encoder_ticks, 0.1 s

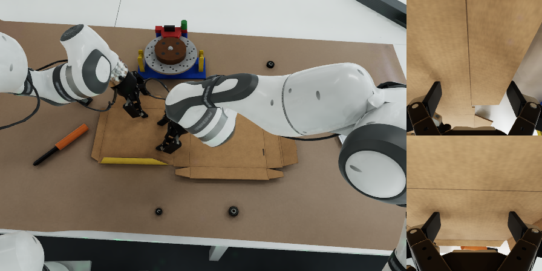R joints 23 32 26 -112 60 161 74, 440 139 8, -3 64 -77, -100 -6 -1, 87. L joints 22 24 -42 -125 -16 150 -92, 554 191 10, 2 -42 -91, 100 4 0, 87. Camera -9 7 837, 49 -1 -87, 4 -100 4
2306,2414,2348,770,2731,3884,2893,87,2303,2319,1570,629,1868,3750,1004,87

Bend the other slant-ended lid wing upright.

2308,2434,2348,771,2732,3894,2879,87,2302,2314,1563,618,1864,3756,1000,88
